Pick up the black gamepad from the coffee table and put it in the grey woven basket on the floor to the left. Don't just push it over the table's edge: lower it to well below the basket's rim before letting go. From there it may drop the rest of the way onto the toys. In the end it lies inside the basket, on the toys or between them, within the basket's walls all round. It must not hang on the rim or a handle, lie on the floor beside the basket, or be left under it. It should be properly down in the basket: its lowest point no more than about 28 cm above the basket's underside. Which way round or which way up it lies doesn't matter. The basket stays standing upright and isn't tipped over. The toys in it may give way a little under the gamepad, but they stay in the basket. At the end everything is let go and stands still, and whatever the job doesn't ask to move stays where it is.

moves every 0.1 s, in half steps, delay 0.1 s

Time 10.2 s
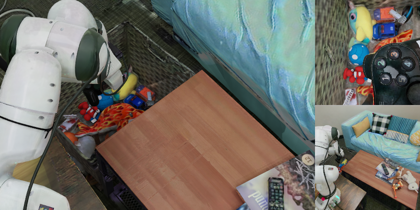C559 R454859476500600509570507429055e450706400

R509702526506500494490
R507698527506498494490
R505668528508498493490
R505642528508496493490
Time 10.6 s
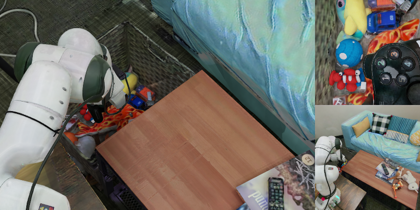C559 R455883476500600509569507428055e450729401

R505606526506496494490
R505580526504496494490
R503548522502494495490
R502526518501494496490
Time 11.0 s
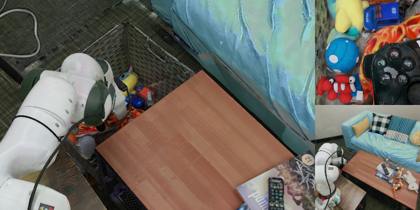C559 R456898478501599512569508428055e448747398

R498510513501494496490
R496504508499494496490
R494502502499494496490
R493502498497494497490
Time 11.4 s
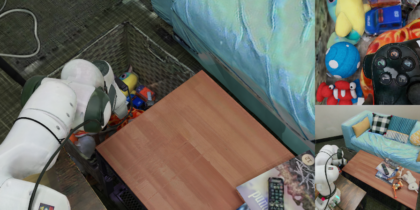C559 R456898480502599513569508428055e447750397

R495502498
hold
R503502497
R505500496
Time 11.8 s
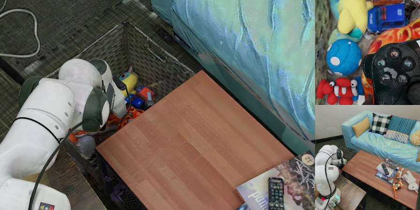C559 R455899479502599512571507430055e447750397

R504500499
hold
hold
hold
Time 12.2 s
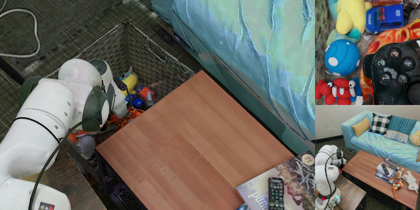C559 R455899479503599512571506430055e446750397

R498500501501500502526
R498500501501500502526
R498500501501500502521
hold
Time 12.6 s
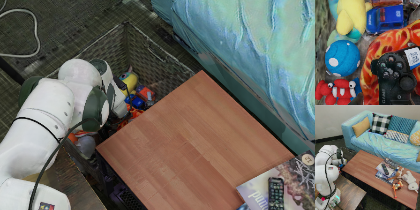C559 R456898480503599512571506430079e446750397

R497502497
R497502497
R499502496
R498470494
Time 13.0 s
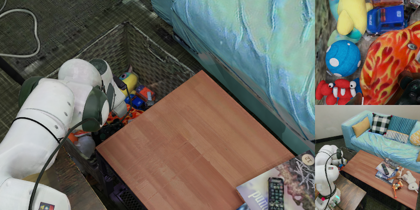C559 R455898480503599512571507430079e447749397

R500440494
R501384489496500501500
R499332485492500503500
R499294477488502502500
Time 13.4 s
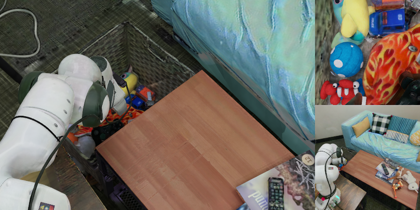C559 R455891482502599512571507430079e447740399

R497274467484502503500
R495268449480502505500
R494270439479502505500
R494290434480502505500
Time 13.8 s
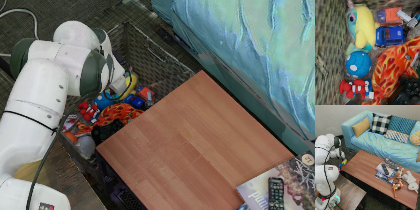C559 R456861485501600508571505429079e449714401

R494310434484502503500
R495354441488500502500
R495392447490500501500
R497434454494500500500
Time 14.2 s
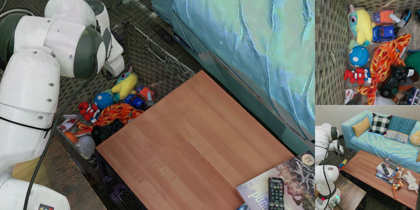C559 R455837481500600502571502429079e449693398

R498464463
R500482468
R502488476
R502486482
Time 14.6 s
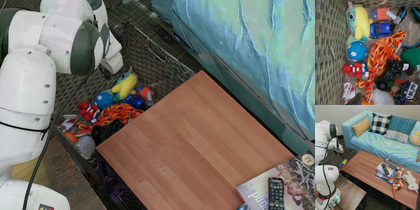C559 R455835478500600501571501430080e449688396

R504484486
R504484488
R504486492
R502492495
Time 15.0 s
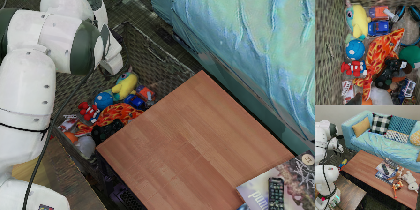C559 R455833476500600500571500429080e449687395

hold
hold
R499504503
R499504504
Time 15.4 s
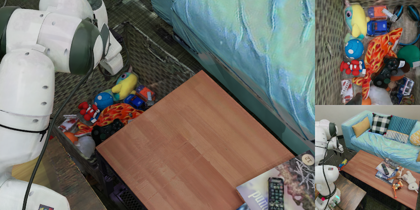C559 R455832476500600500571500429080e449685394

R500504506
R500504506
R500504506
R499504504
R499504504
R499504504
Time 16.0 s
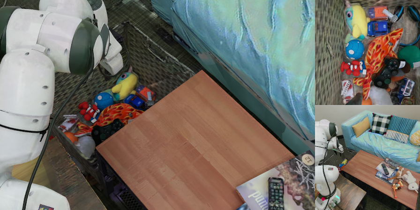C559 R455833476500600501571501429080e449685394

R499504503
R499504503
R499504503
R499504503
R499504503
R499504503
R499502504
R499502504
R499500504
R501500504
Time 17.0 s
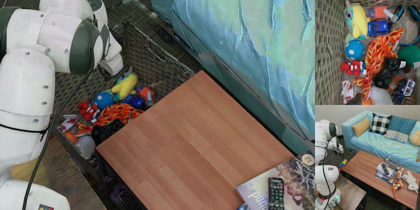C559 R455833476500600501570501429080e449686394

done
